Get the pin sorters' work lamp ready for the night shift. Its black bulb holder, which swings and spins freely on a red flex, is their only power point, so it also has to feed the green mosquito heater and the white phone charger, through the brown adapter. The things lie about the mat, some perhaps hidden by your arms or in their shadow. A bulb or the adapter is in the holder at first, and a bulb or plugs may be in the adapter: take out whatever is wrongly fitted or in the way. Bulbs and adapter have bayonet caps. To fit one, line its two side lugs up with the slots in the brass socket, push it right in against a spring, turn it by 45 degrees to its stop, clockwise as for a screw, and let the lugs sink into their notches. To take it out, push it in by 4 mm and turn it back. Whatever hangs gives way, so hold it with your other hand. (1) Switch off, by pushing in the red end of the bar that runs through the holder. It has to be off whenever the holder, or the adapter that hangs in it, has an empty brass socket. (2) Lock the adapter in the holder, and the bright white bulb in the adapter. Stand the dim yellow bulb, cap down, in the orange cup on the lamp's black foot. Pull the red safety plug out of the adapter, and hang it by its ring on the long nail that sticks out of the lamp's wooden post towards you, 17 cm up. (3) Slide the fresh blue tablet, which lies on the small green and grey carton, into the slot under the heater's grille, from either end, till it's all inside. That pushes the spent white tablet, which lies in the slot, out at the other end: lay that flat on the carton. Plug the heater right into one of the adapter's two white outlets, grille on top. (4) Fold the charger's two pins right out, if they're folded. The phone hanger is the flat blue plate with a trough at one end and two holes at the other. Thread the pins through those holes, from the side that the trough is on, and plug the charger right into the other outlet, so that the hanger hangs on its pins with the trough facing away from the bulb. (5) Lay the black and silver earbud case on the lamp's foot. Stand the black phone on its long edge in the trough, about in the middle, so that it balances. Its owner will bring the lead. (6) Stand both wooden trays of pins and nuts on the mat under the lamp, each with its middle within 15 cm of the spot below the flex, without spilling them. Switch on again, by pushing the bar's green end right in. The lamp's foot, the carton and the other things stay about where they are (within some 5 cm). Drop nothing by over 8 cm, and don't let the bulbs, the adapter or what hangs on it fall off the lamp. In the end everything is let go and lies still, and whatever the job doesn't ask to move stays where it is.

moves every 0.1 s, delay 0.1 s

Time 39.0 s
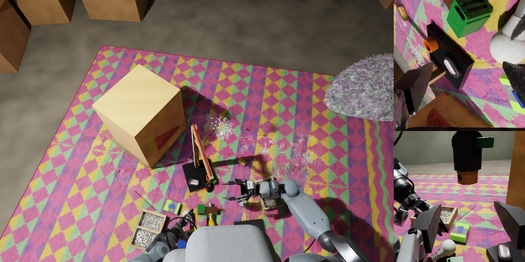C561 R519799330401512501501500600062e621751253 L479845316539562568443575465075e391745222

R501522498500500495500 L496499499501500494500
R502530497501500492500e500499504 L499495500502501490500
R502537495500499491500 L496496500502501489500
R502523496500499494500 L495499500501501495500
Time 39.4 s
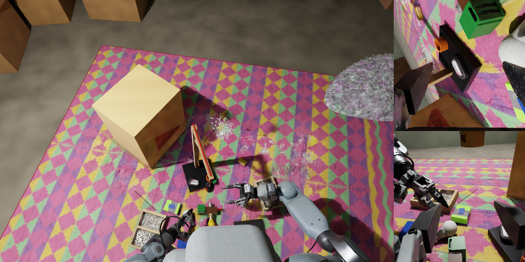C561 R520810328403522500500500600062e621751254 L480843316548554569454582468075e390743221

R501523498500500494500 L496499499500501495500
R501530497500499492500 L499495500501501490500
R501536495500499491500 L497495501502501489500
R501522498500500495500 L495500500501500494500
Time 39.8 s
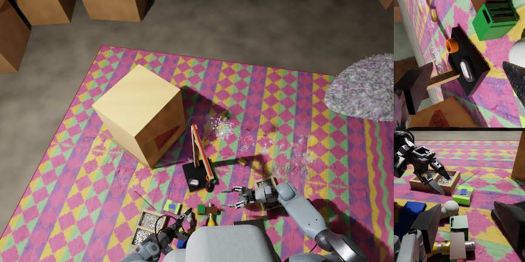C561 R520822327405533499499499600062e620752255 L480841316556546569464588470075e390743221

R501523497500500495500 L497499500501500494500
R502531496500499492500 L500495501502501490500
R502537494500499490500 L498496501502501489500
R501522498500500494500 L496499502501500494500
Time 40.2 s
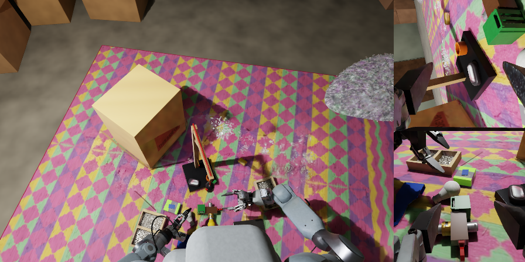C561 R521834325409542499498499600062e618753256 L481839316562537569475593473075e390744221

R501522498500500495500 L497498502501500494500
R502531497500499492500 L500494502502500490500
R501535495499499491500 L499495503502500490500
R500522497500499495500 L497499502501500494500
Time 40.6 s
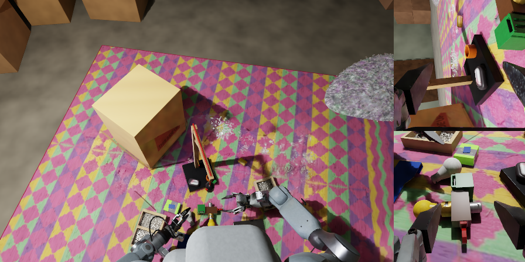C561 R522845324414552498497499600062e616755257 L481837316567527569486596475075e392746222

R501518498500500496500 L497500502
R502518499500500495500 L498501501
R501517498500500495500
R500514499500499497500e493505499
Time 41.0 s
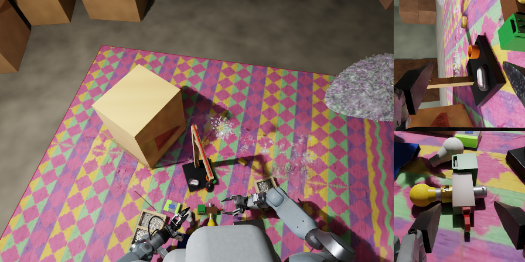C561 R522853323418558498497500600062e614756258 L480837317568525569489596476075e393747222

R500512498500499497500e493505499
R500509499
R501508498500500498500
R500508498
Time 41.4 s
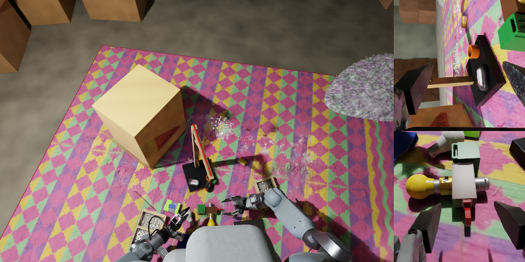C561 R523857322421561497496499600062e612758258 L480837317568525569490596476075e393747222

R500508498500500498500
R501508498
R500505499
R499503499
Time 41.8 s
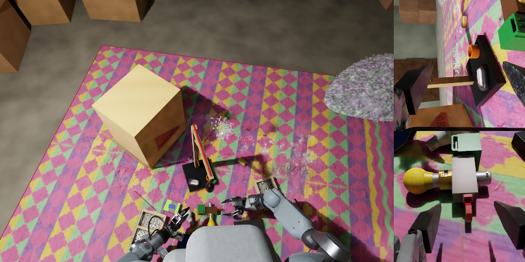C561 R523859322422562497496499600062e611758258 L480837317568525569490596476075e393747222

hold
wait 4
R492507499
R486512499
R484512498
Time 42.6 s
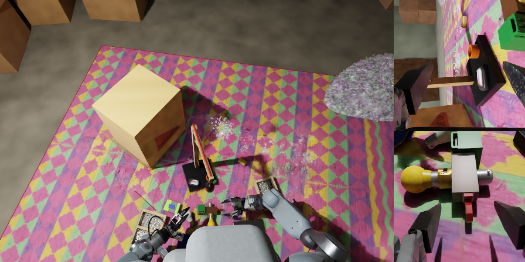C561 R521862322422562497496499600062e609759259 L480837317568525569490596476075e393747222

R493507499
R495506500
R494506500
R492505499
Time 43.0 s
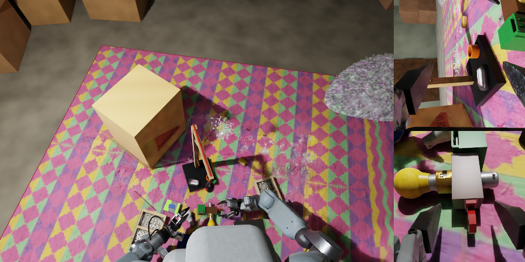C561 R517865322422562497496499600062e606761260 L480837317568525569490596476075e393747222

R494505499
R495505500
R494504500
R495504500
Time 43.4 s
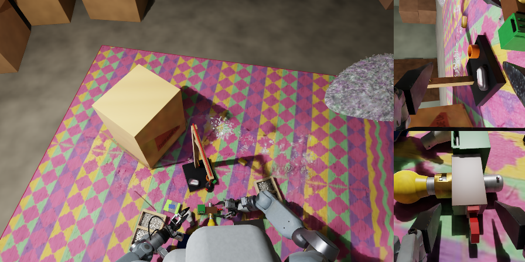C561 R514867321422562497496499600062e603762261 L480837317568525569490596476075e393747222

R496504500
R498503500
hold
R500500500499500499460
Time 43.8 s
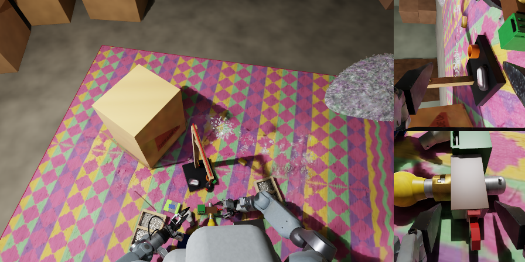C561 R513868321422562497496499600062e602763261 L480837317568525569490596476075e393747222

R500500500499500499460
R499499500500500500460
R499499500500500500465
R499499500500500500464
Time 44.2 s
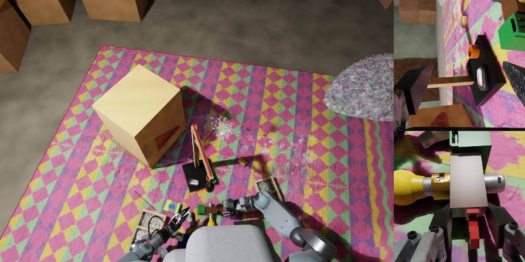C561 R513868321422563497496500600036e602763261 L480837317568525569490596476075e393747222

R499499500500500500464
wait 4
R500484500 L513500502
R500469500499500500490 L525500504
R498464501499500501490 L530499503
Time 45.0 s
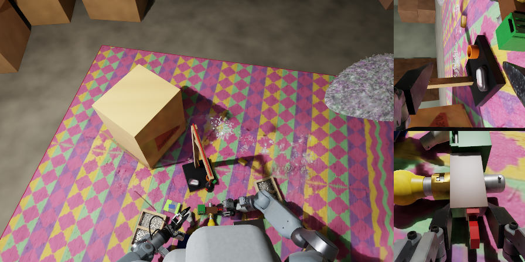C561 R514865321423564496496501600036e604762261 L483837318567525570489596475075e394748222

R496466501494500502490 L517499501
R497471499490500501490 L505500500
R499475503492500500490
R499481505496500500490
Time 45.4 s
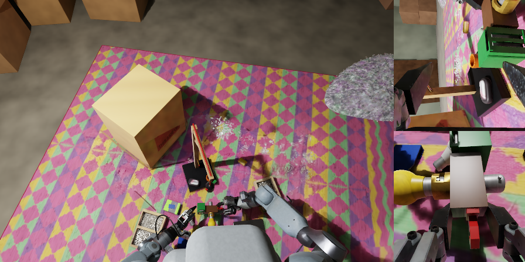C561 R513854320423563490496511599036e609759260 L489836318568524570490596476075e396750222

R499485503496500500490
R500486502495500500490
R500487504495500501490
R500489504496500501490
